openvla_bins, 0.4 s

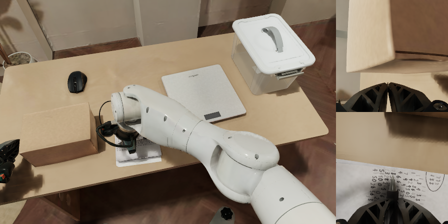R -148 101 855, -22 47 86, -29 -87 40, 11. L -478 99 780, 18 -48 86, 11 88 46, 0. Camera 791, 0 -55 -84

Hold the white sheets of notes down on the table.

128 130 130 127 127 129 0 131 133 136 131 128 127 0
